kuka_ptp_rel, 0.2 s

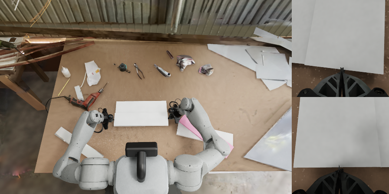R joints -53 -41 44 -81 -4 16 75, 427 -200 45, 1 42 -91, 100 -2 0, 0. L joints 83 -44 -74 -97 18 15 -66, 423 219 43, 29 -40 -87, -96 -12 -27, 0. Camera -91 -15 1292, 49 -1 -87, -1 -100 1

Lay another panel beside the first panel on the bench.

R: PTP_REL {A1 -0.11, A2 -0.52, A3 -0.29, A4 0.89, A5 -0.20, A6 -0.55, A7 -0.46}
L: PTP_REL {A1 0.17, A2 -0.47, A3 0.37, A4 0.59, A5 0.38, A6 -0.40, A7 0.63}
